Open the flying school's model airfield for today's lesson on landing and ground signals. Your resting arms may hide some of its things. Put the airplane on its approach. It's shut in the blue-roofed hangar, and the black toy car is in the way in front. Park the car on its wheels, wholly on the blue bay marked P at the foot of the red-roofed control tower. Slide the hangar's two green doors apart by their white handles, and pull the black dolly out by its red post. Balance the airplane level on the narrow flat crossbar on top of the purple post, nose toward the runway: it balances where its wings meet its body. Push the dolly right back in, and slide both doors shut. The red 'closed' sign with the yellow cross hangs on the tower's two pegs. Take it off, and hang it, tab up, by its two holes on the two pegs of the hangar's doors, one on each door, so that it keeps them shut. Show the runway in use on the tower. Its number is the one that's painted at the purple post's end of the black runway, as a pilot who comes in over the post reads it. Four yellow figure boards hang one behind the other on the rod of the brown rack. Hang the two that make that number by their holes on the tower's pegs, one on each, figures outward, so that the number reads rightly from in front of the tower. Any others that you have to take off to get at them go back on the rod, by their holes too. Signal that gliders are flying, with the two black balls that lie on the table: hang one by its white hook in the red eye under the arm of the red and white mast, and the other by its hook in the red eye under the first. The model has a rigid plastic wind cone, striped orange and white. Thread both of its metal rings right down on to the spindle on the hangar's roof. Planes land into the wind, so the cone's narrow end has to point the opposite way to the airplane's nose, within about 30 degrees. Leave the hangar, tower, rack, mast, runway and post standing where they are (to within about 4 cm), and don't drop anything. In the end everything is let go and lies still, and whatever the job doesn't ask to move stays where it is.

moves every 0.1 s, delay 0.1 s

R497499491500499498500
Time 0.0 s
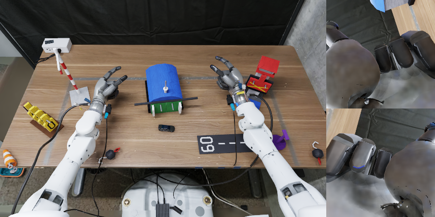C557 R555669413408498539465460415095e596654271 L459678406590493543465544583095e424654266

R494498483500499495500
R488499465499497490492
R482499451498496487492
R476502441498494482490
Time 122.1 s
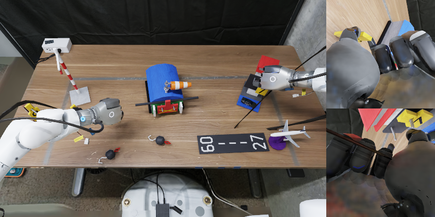C557 R602674390527562574593503464034e631613273 L453686366474563573594497535019e391623251

R436505481499489501500 L525510508501508500490
R433506480499488500500 L511518504500503500490
R433506479499488500500 L505522500
R433506479499487500500 L502519498
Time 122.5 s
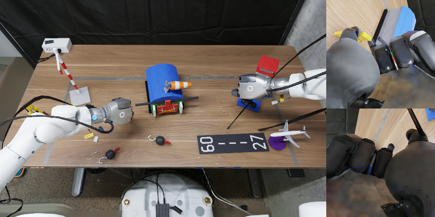C557 R580676383516563576597503476034e629618273 L458691368479562575596497529019e393627256

R433505480499487500500 L502513498
R433505481500487500500 L501507498
R432504481501486500500 L501503499
R433504481501486500500
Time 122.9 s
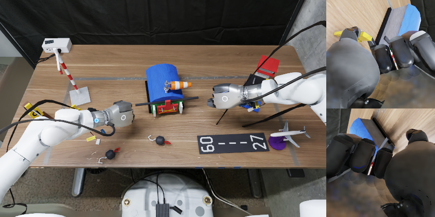C557 R554679374503564577600503493034e625624277 L459695368479562575596497529019e394629256

R433504481501486500500
R433504481501486499500
R433504480501485499500e480507527
R441502483501487500500e482503525
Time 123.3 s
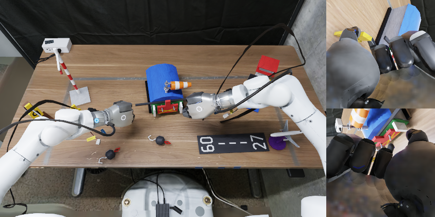C557 R528681366489563577599502512034e617631285 L459695368479563575596497529019e394629256

R450502486502489499500
R464501491502492499500
R475501492501494500500
R490500497
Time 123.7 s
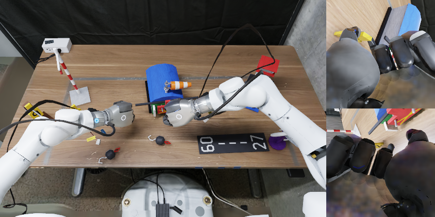C557 R511682360479562576597502526034e611632292 L459695368479563575596497529019e394629256

R497500499e501495504
Re502495504
R501500502
hold
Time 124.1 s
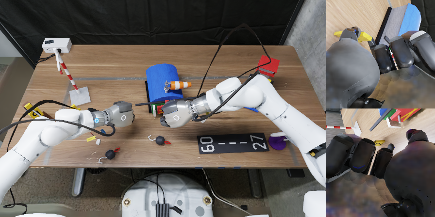C557 R509682359477562575596502527034e610632293 L459695368479563575596497529019e394629256

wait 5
L500500500500500500523
L500500500500500500523
L500500500500500500516
hold
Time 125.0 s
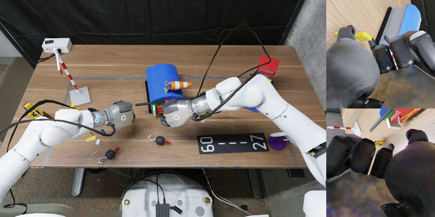C557 R509682360477562576596502527034e610632293 L459695368479563575596497529034e394629256

hold
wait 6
L501495493
L503489487
R492501500 L501484482
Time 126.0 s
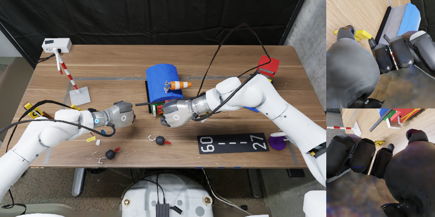C557 R509682360477562576596502527034e609632294 L460693366479563575596497529035e393627254

R484503500501501500500 L499482480500499501500
R467505499502501500500 L487484488500495501500
R455507498502501500500e474511514 L477486496500491500500
R444509496503500500500e467512516 L460486506501486501500
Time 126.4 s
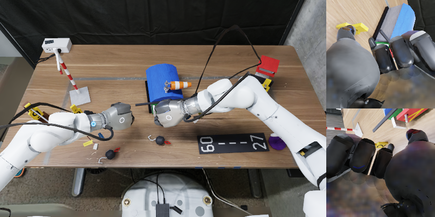C557 R500684361480560577597501525034e604635295 L458687361476563574594497534035e391622250

R441508499504501500500 L450485510501483501500
R438509498504501501500 L442490512500480501500e501503481
R439509498503501501500 L439496513500478501500e503508484
R448508498502501500500 L441507513500478501500
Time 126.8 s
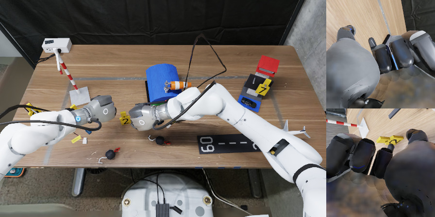C557 R478687360481555581597499523034e589641300 L438682365458562566583497556035e390621244

R456506498502500500500 L443513513500479501500
R470504500502500500500 L453515510499483500500
R481503499 L462514508499486500500
R491501500 L475509507500490500500
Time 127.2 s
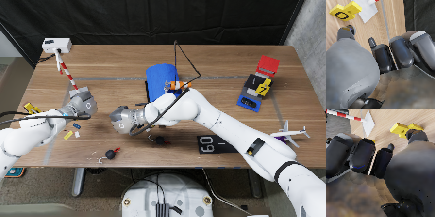C557 R463689359482553583598499522034e576643302 L416687369441562552565499576035e392625241

R497500500 L484506505500493500500
L493502503500497500500
L497500502
hold
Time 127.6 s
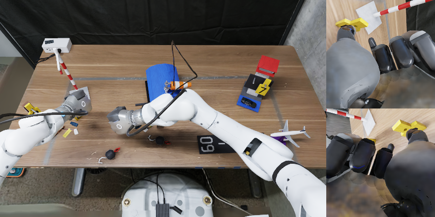C557 R461690359482553583597499522034e575643302 L411689370437562547559499581035e393627242

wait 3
R499503506 L496503503
R498507512501501501500 L492507507
R497510519 L487512510
R496512519 L485513512
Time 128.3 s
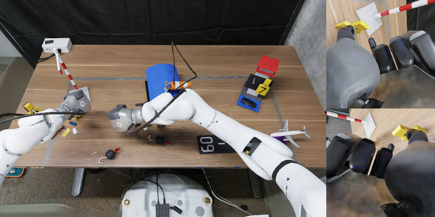C557 R461691363482552583598500521034e574643303 L409691372437562547559499581035e393627243

R497509517 L487511510
R498507514 L490508508
R498504507500500500464 L496504505500499500463
R499501502500500500464 L499501502500499500463
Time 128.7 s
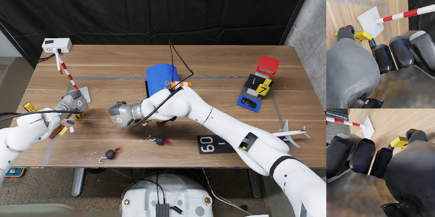C557 R460695369482552584598500521026e572641305 L404695375437562547559499581027e393628246

R499500499500500500485 L500500501500500500484
R499500499500500500485 L500500500500500500484
R499500499500500500485 L500500500500500500484
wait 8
R500490499 L500491500
R500481497 L500483500
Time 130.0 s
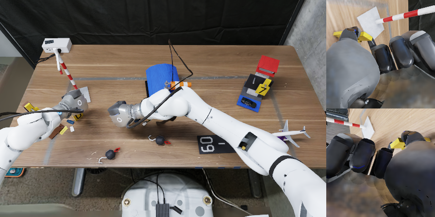C557 R460694369483552583598499521018e572641305 L404695375437562546559499581019e393627246

R507477497 L498477495
R516479498500502501490 L496477489500499499490
R537487496499505500490 L494482474498498497490
R551492491499507500490 L491486462498498496490
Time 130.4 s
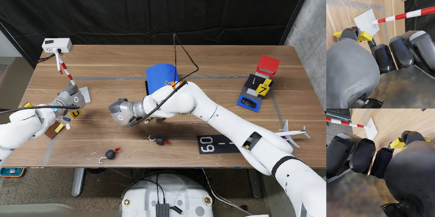C557 R466686366484553583598500519018e578641303 L404685371438564546558498582019e392624240

R563495489499508500490 L488488450497498495490
R566495487498509501490 L488489444496497493490
R569495490498509501490 L488490453497497494490
R570495492498509501490 L489492462498497496490
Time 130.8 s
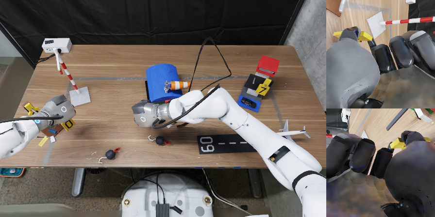C557 R488685363492555583600501509018e593643294 L401681355442570542556496583019e393622228

R571496497499510500490 L488495479498498498490
R571496501499510500490 L486498492499499498490
R571496505498510500490 L485500503
R571496510498510500490 L485502506
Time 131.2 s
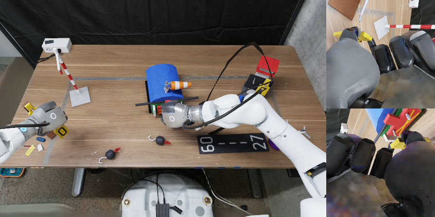C557 R515683362502557582600502496018e611639282 L397679348444572540554496584019e394622221

R571496513499511500490 L492501505
R571497514498511500490 L498500503
R571498516498510500490
R571496519498510500490
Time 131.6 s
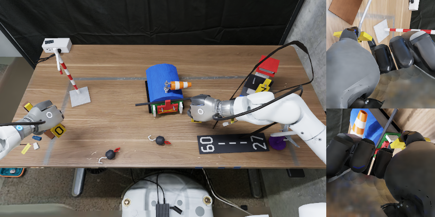C557 R541681367512559580599502483018e623630272 L394680349443572539553496585019e393621222

R571496522498511500490
R569496525498512500490
R567496529498512500490
R565495532498511501490
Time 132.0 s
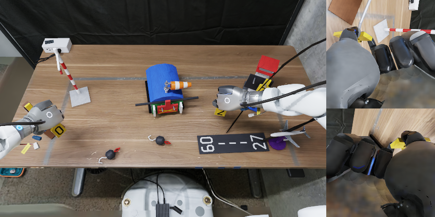C557 R570680377524563574595502468018e629621269 L394680349443573539553496584019e393621222

R563493534499511501490
R562492535499511500490
R550494532499509500490
R539495531499507500490
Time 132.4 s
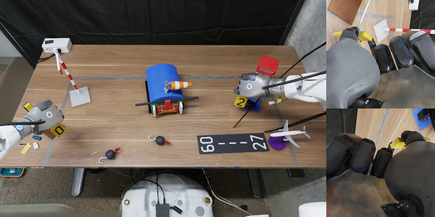C557 R591679389533564569590501456018e629618273 L394680349444573539553496584019e393621222

R522497526500503501490
R513497522
R505497513
R503497506
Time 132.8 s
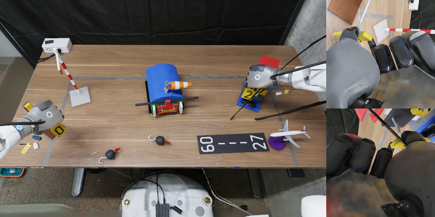C557 R599679398535565567588501453018e627618281 L394680349444573539553496584019e393621222

R501498502
R501499501
R501498501
R501498501
R501498501
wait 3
R502499503
R504498505502500499490
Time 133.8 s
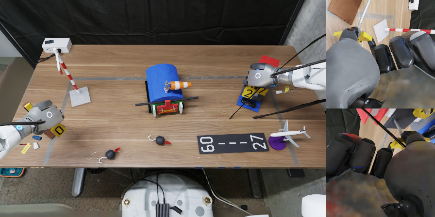C557 R600679399535565568588502452018e626618281 L394680349444573539553496584019e393621222

R503499504
R501502502
R501503502
R501502504
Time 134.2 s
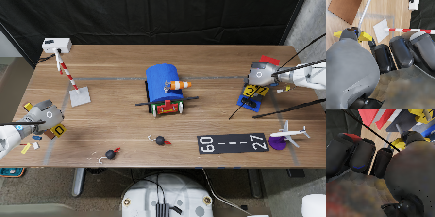C557 R601678400536563569588501452018e626617282 L394680349444573539553496584019e393621222

R501501505
R501501505
R502501506
R502502507
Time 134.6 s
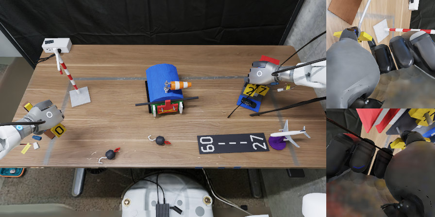C557 R602679402536563568588501453018e625618284 L394680349444573539553496584019e393621222

R502502507
R502502507
R501501505
R501501504505500498490
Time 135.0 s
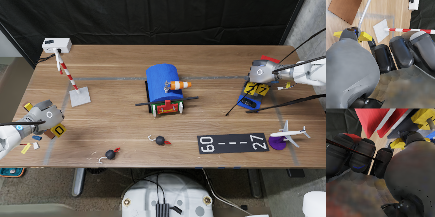C557 R603679404536563568588501452018e625618285 L394680349444573539553496584019e393621222

R501501505509500496490
R502503502508500495490
R503503501506500496490
R502503500503500498490
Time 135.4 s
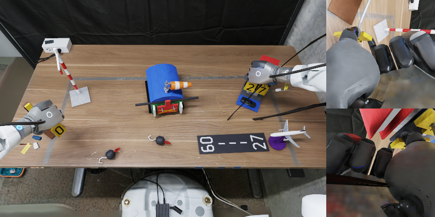C557 R603679406538555574588503453018e626619282 L394680349444573539553496584019e393621222

R501503499
hold
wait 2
L497501501
L495501502500501500490
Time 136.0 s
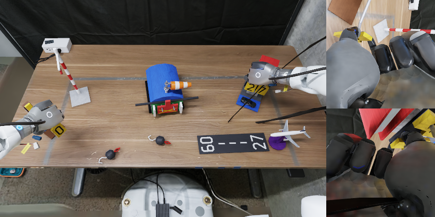C557 R603680406539553575588502453018e626620280 L394680349444573540554496584019e393621222

L494501503
L495501503
L496501503
L496501503
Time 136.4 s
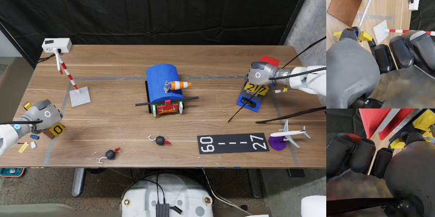C557 R603680406539553575588502453018e626620280 L392680350444573540554496584019e393620224

L495501503
L494501504
L494502505
L493502505
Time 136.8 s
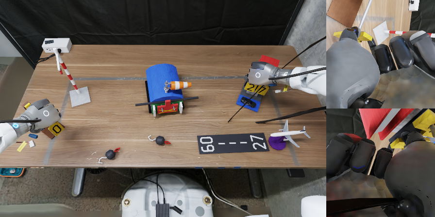C557 R603680406539553575588502453018e626620280 L390681351444573540554496584019e392620225

L493502505
L493502505501500502490
L494502505502500504490
L497501503502500503490
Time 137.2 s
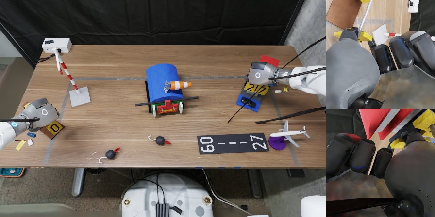C557 R603680406539553575588502453018e626620280 L388682353443571540554496584019e392620226

L498500502504500505490
L497501502506500508490
L500500500500500500490
L500500500500500500490
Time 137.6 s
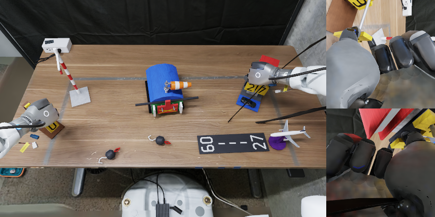C557 R603680406539553575588502453018e626620280 L387682354438566543555497584019e393621224

L495496503502500503490
hold
hold
hold
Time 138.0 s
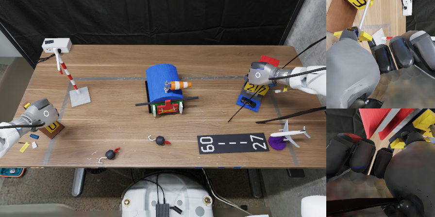C557 R603680406539553575588502453018e626620280 L386681354437564544555497583019e393621225

hold
L497500502501499500490
L495501504
L495501503501499501490
L495501503
L495502504501500501490
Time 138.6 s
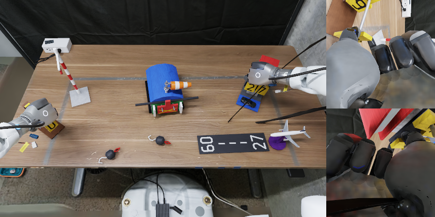C557 R603680406539553575588502453018e626620280 L385682355437564544554496584019e393621225

L496502503
L499501501
hold
hold
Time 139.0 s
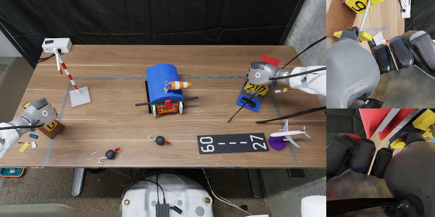C557 R603680406539553575588502453018e626620280 L383682356436563545554496584019e393621225

R500500501 L499499501500500500520
R500501503 L499499501500500500520
R500500502500500500520 L500500501500500500515
R501499501501500500520
R501499501501500500514
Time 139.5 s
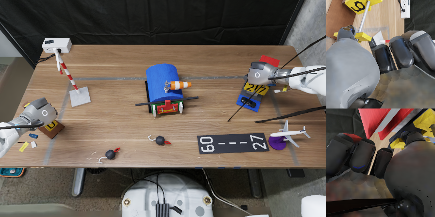C557 R603680407539553575588502453025e626620281 L383682356436563545554496584033e393621225

hold
hold
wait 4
L504496497
L508491494
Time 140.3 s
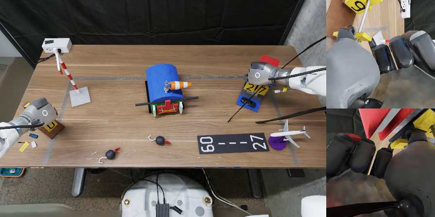C557 R603680407539552576588503453032e626620280 L384682356436563545554496584033e393621224

R496494492 L513486489
R492489485 L515484486
R485482475 L513487488
R481479468 L509491492
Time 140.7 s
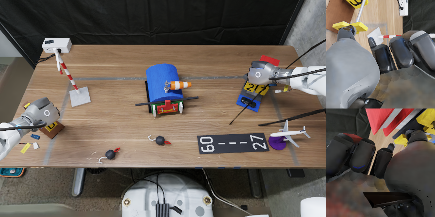C557 R601676404539552576588503452032e628618277 L389677353436563545554496584033e394621221

R479472467 L504497495
R479470469 L501499497
R484477478e501503487 L499501498
R490485485e498511493
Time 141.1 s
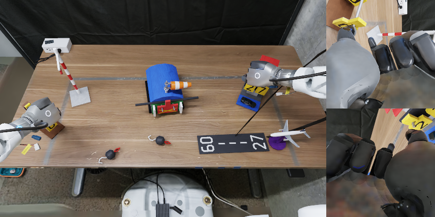C557 R594664392539552576588503452032e632614269 L391675351436563545555495584033e394621220

R495494492
R498497497
R499502498
R499503498
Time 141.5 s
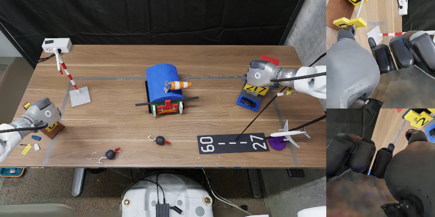C557 R592661390539552576588503453032e632616267 L391675351436563545554496584033e394621220

R499503498
R499502498
R499501499
hold
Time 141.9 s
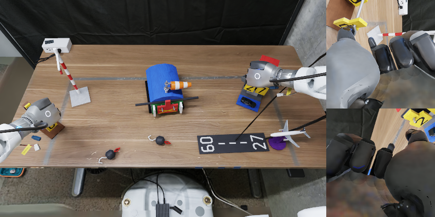C557 R592662389539552576588503453032e632616267 L391675351436563545554496584033e393620219

L498499499e498495498
L496499497500499501500e493481497
L495499498e487465498
L499502498e485457503
L503505499499501500500e488460507
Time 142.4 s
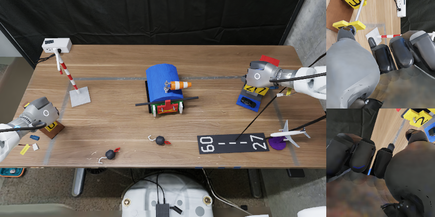C557 R592662389539552576588503453032e632616267 L389674351435562545553495585033e391613219

L506507498e492473507
L503507497e497488504
L501504498
hold
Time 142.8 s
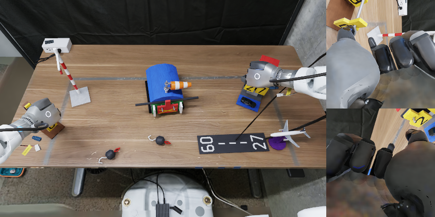C557 R592662389539552576588503453032e632616267 L390675351436562544554496584033e388604221

hold
hold
L507497500500497494505
L513495498500493489505
L520491497502488482505
